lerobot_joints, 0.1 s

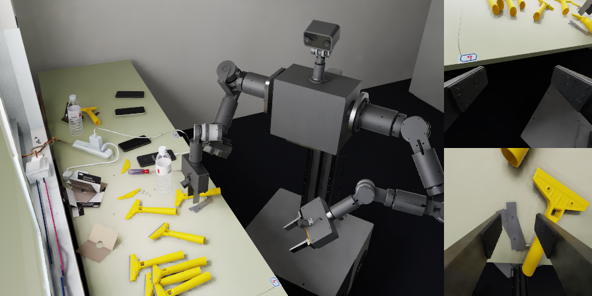R joints 141 -96 60 85 20 -129 -113, 477 -306 54, 7 -4 -100, -49 -87 0, 42. L joints -121 -52 166 -122 -19 47 -38, 494 133 77, 40 -63 -66, -76 -63 14, 86. Torso joints 489. Base. Camera 1604 561 1258, -69 -45 -56, -54 84 0
{"right_j1.pos": 140.8, "right_j2.pos": -96.1, "right_j3.pos": 59.9, "right_j4.pos": 84.9, "right_j5.pos": 19.9, "right_j6.pos": -128.7, "right_j7.pos": -112.6, "right_grip.pos": 49, "left_j1.pos": -121.1, "left_j2.pos": -52.4, "left_j3.pos": 165.9, "left_j4.pos": -121.9, "left_j5.pos": -18.7, "left_j6.pos": 47.2, "left_j7.pos": -38.3, "left_grip.pos": 100, "t1.pos": 488.8, "forward.pos": 0.0, "left.pos": 0.0, "turn_left.pos": 0.0}

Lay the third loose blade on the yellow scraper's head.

{"right_j1.pos": 142.1, "right_j2.pos": -95.2, "right_j3.pos": 59.5, "right_j4.pos": 83.3, "right_j5.pos": 23.0, "right_j6.pos": -127.8, "right_j7.pos": -112.4, "right_grip.pos": 49, "left_j1.pos": -121.1, "left_j2.pos": -52.4, "left_j3.pos": 165.9, "left_j4.pos": -121.9, "left_j5.pos": -18.7, "left_j6.pos": 47.2, "left_j7.pos": -38.3, "left_grip.pos": 99, "t1.pos": 488.8, "forward.pos": -0.2, "left.pos": 0.0, "turn_left.pos": 0.0}
